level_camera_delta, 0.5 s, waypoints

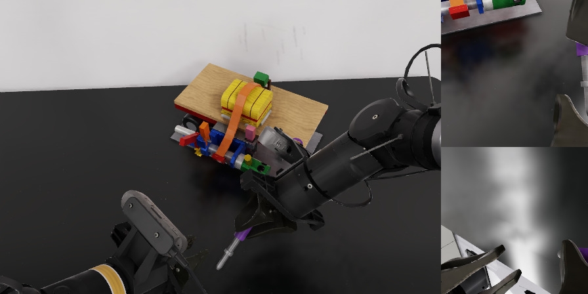R 23 476 236, -69 71 -14, 72 69 -8, 15. L -51 462 193, 57 60 56, 68 3 -73, 22. Camera 567, -2 78 62, 100 3 0

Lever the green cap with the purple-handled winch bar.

R504469522533467489485 L428430516480488489501
